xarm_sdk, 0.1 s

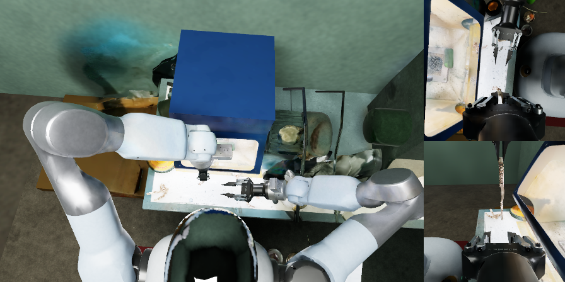R 313 -38 126, 5 90 -43, 100 -6 0, 35. L 320 36 271, 0 -4 -100, -100 -9 1, 9. Camera 17 8 1299, 39 1 -92, 7 -100 2
right.set_servo_cartesian([312.7, -37.9, 126.5, -179.9, -64.5, 86.6])
right.set_gripper_position(289)
left.set_servo_cartesian([320.1, 35.8, 270.6, 179.6, -2.5, -85.1])
left.set_gripper_position(74)

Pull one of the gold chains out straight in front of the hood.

right.set_servo_cartesian([315.2, -23.5, 119.8, -179.7, -70.7, 89.0])
right.set_gripper_position(283)
left.set_servo_cartesian([317.6, 37.3, 289.4, 180.4, -2.2, -89.2])
left.set_gripper_position(26)
